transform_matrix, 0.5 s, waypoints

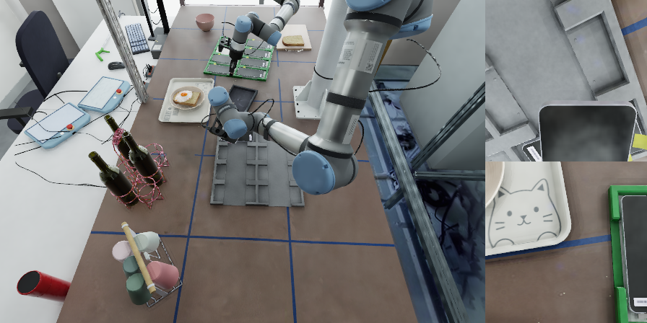R 487 -160 74, 23 -3 -97, -15 -99 -1, 18. L 444 307 84, -14 -30 -94, 90 -43 0, 76. Camera 369 1127 995, 3 -58 -82, -100 -4 -1
right matrix: 0.961 -0.150 0.231 0.487 -0.148 -0.989 -0.027 -0.160 0.232 -0.009 -0.973 0.074; gripper: 0.018
left matrix: 0.409 0.902 -0.142 0.444 0.852 -0.433 -0.296 0.307 -0.328 0.001 -0.945 0.084; gripper: 0.076

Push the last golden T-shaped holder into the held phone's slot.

right matrix: 0.991 -0.129 0.023 0.456 -0.129 -0.992 0.001 0.014 0.022 -0.004 -1.000 0.074
left matrix: 0.004 1.000 -0.004 0.443 0.935 -0.005 -0.354 0.279 -0.354 -0.002 -0.935 0.086; gripper: 0.036
